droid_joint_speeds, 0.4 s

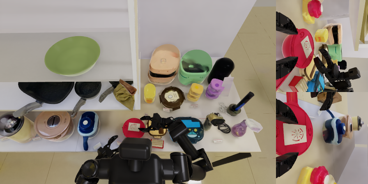R joints -6 -39 14 -137 -21 48 53, 356 -17 136, 15 88 -45, 99 -17 0, 73. L joints 74 23 11 -151 11 -6 -21, 234 130 131, 77 -60 -21, -61 -79 1, 59. Camera -126 -30 1321, 55 2 -83, 2 -100 -2

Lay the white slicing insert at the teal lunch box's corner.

[-0.06, 0.01, 0.10, 0.04, 0.03, -0.03, 0.03, 0.31, -0.01, 0.04, -0.01, 0.02, -0.01, -0.02, -0.01, 0.44]
